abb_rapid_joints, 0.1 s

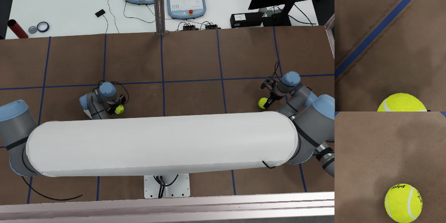R joints 61 -105 104 -63 129 -5, 388 -647 98, 0 1 -100, 70 -71 0, 87. L joints -34 -108 -101 -103 -113 -110, 413 282 39, 0 0 -100, 70 -72 0, 67. Camera -172 -24 1587, 34 0 -94, -5 -100 -2
T_ROB_R: MoveAbsJ [60.7,-104.6,103.6,-62.8,128.9,-5.3], vmax, fine, tool0;
T_ROB_R: g_MoveTo 86.9;
T_ROB_L: MoveAbsJ [-33.8,-107.8,-100.7,-103.0,-112.7,-110.1], vmax, fine, tool0;
T_ROB_L: g_MoveTo 67.4;

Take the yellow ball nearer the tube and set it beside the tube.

T_ROB_R: MoveAbsJ [60.2,-104.6,101.9,-61.3,128.5,-5.0], vmax, fine, tool0;
T_ROB_R: g_MoveTo 87.5;
T_ROB_L: MoveAbsJ [-33.8,-107.7,-100.5,-103.3,-112.7,-110.2], vmax, fine, tool0;
T_ROB_L: g_MoveTo 27.9;
